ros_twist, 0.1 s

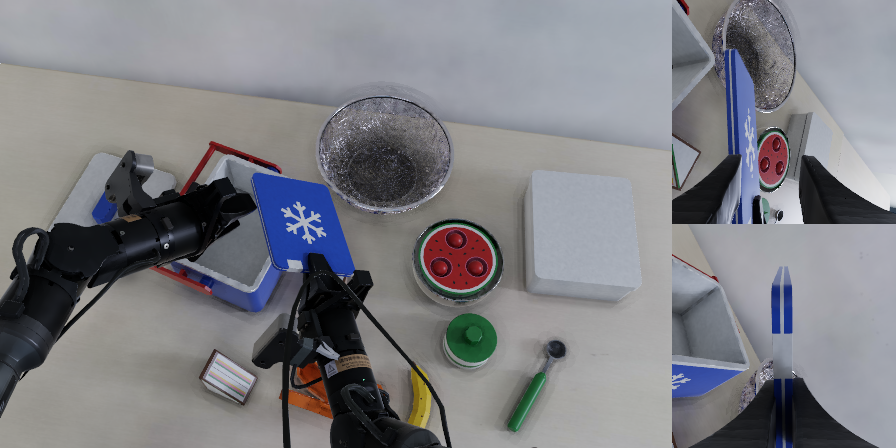R 339 78 193, 90 41 -12, 32 -47 82, 8. L 358 172 275, 66 -53 -54, 23 -54 81, 32. Camera 8 -3 963, 45 7 -89, 16 -99 0

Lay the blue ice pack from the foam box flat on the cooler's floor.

right_twist: {linear: {x: 0.000, y: 0.013, z: 0.003}, angular: {x: 0.02, y: -0.03, z: 0.00}}
right_gripper: {position: 0.000}
left_twist: {linear: {x: 0.000, y: 0.000, z: 0.000}, angular: {x: 0.00, y: 0.00, z: 0.00}}
left_gripper: {position: 0.032}
